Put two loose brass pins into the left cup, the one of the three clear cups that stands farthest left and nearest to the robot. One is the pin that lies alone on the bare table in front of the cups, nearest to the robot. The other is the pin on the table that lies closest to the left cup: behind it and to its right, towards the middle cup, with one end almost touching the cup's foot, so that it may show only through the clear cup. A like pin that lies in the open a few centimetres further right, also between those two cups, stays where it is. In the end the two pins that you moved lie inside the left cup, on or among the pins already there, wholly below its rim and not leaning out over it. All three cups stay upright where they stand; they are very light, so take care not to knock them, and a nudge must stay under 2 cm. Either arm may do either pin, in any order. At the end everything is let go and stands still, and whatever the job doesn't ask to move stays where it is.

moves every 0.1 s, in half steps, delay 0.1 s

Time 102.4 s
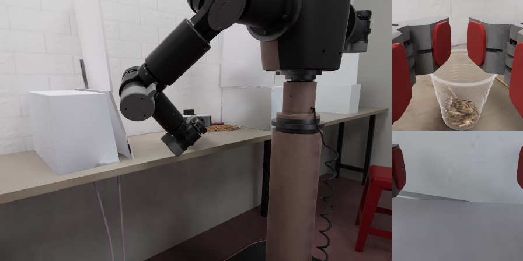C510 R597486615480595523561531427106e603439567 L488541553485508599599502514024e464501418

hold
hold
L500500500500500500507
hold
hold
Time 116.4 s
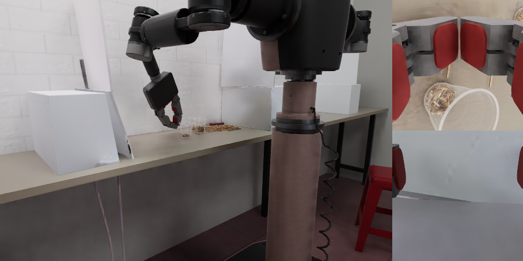C510 R597486615480595523561531427106e603439567 L476553564525583550562447558008e464457456

L502504501
L503504500
L502504501
L503504500
L501506498
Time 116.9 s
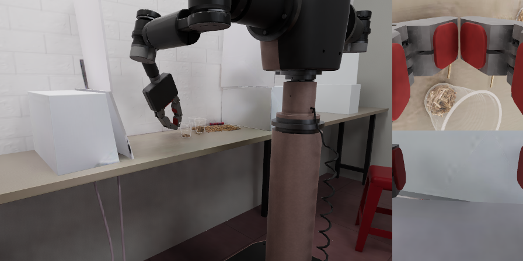C510 R597486615480595523561531427106e603439567 L477554565526583550562446558008e466458457

L500506500
L500504500
L500504500
L503506500
L501506498
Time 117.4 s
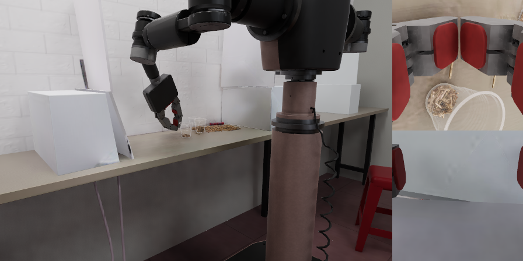C510 R597486615480595523561531427106e603439567 L477555565526583550561446558008e466459457

L500504500
hold
hold
hold
hold
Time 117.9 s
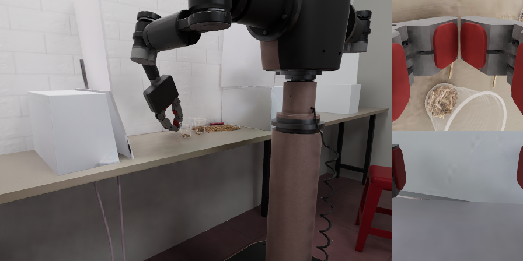C510 R597486615480595523561531427106e603439567 L477556565526583550561446558008e466459457

L510502500
L519504502500504503500
L522504502502508504500
L520504504500506503500
L519508502
L515510504502502501500
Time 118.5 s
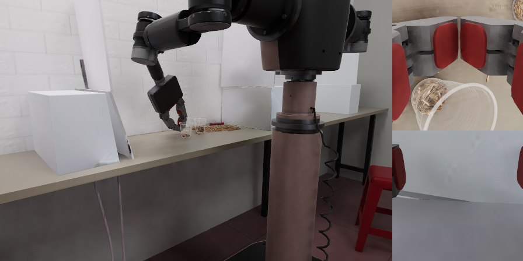C510 R597486615480595523561531427106e603439567 L483556566527583549564446555008e466460457

L510510503
L507510501
L504508501
L502508501
L500510500
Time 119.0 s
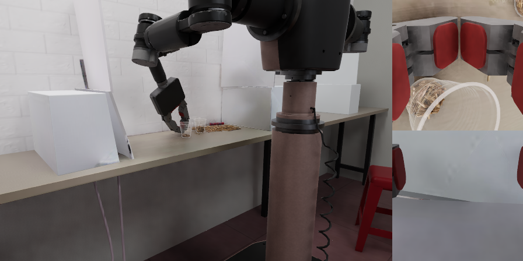C510 R597486615480595523561531427106e603439567 L484559566527583550565446554008e467461458

L500510500
L493506499
L487502497
L478500495
L474500494
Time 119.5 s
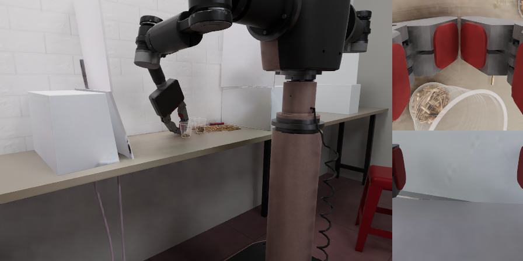C510 R597486615480595523561531427106e603439567 L483560566527582550565446554008e468462458

L478502495
L478502492
L476500488
L480500489
L482500488e495498496
